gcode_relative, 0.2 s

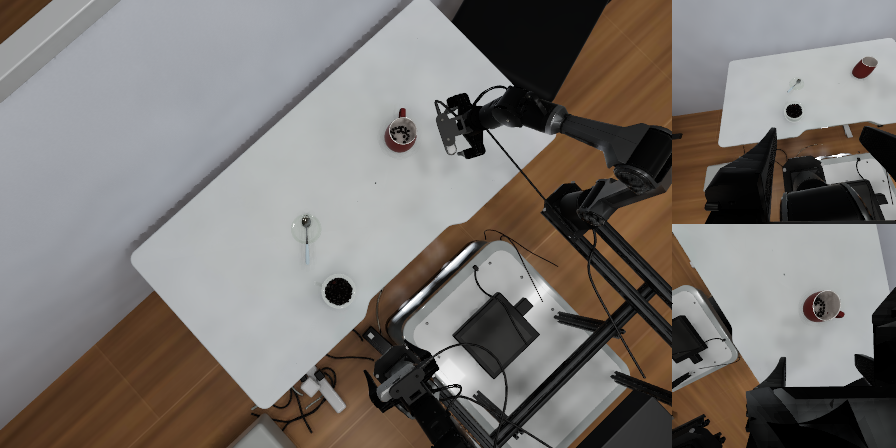R 348 -203 234, 15 10 -98, 90 -42 9, 100. L 89 294 360, 71 -5 -70, -12 -99 -5, 100. Camera 314 236 1364, 6 -6 -100, -68 -73 0

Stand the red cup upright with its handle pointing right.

T1 G91 G1 X23.2 Y10.1 Z-10.9 A-1.5 B1.0 C5.9 S99.8
